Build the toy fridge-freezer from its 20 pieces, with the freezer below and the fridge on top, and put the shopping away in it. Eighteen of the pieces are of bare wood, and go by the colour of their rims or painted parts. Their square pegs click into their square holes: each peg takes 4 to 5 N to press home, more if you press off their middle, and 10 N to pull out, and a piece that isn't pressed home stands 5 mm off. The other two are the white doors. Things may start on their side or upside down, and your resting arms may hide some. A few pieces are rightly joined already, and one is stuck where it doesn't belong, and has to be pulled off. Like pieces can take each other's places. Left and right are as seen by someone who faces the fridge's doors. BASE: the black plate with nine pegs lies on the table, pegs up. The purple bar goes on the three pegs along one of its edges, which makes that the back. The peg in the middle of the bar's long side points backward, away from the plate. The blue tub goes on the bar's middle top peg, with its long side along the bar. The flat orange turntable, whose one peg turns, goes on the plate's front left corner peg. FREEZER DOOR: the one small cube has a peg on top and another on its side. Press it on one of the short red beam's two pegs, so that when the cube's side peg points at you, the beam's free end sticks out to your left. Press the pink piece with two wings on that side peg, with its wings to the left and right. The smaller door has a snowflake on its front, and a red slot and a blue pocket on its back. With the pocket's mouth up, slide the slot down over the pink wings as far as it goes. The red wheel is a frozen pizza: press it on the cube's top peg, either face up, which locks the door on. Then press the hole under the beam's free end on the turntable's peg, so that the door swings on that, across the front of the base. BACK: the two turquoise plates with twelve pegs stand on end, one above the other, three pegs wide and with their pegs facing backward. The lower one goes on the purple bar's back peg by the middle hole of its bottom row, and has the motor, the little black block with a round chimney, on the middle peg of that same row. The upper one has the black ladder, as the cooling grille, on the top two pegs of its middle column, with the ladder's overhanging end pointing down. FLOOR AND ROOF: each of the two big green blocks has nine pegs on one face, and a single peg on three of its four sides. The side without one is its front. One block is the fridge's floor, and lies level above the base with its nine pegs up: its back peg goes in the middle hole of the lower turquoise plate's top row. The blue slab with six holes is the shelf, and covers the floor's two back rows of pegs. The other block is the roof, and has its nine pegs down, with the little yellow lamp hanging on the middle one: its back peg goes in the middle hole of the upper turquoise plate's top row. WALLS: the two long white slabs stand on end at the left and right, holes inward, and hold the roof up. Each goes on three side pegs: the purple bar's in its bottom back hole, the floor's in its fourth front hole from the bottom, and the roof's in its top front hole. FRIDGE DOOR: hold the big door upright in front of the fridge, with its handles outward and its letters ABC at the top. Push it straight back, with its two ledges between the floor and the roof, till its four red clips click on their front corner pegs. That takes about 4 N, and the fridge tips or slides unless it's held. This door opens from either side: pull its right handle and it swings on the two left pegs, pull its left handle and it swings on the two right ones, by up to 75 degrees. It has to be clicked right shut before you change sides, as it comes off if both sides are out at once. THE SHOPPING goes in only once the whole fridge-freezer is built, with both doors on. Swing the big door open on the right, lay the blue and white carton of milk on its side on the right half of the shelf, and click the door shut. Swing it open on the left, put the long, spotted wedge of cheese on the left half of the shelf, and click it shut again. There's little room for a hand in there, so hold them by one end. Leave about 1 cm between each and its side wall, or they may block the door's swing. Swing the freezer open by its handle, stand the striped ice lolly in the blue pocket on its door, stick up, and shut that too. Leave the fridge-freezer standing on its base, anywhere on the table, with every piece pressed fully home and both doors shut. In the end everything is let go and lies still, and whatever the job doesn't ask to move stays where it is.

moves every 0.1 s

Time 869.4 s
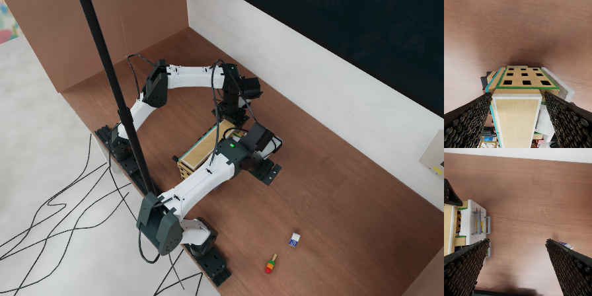C554 R534711387540582541572499430089 L507738450501600500578499437084

L497499496
L497499496
L498499496
L499499497
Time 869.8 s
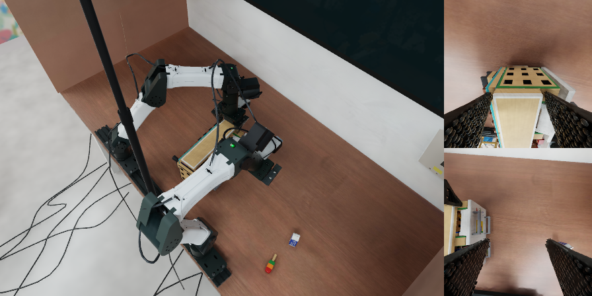C554 R534711387540582541572499430089 L507738450502600500578499437084

L499499497
L499499498
L499499498
L499499498
L499499498
L499499497
L499499498
L499499498
L499499499
L499499499
L499499499
L499499499
L499499499
L499499499
L499498499500501500460
L499499499500501500460
L500499500500501500460
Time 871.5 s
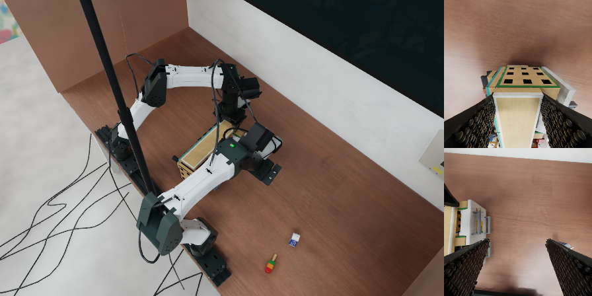C554 R534711387540582541572499430089 L507738450501600500578499437064

L500499500500500500460
L500499500500500500460
hold
L502480499504500494490
L504461497507500488490
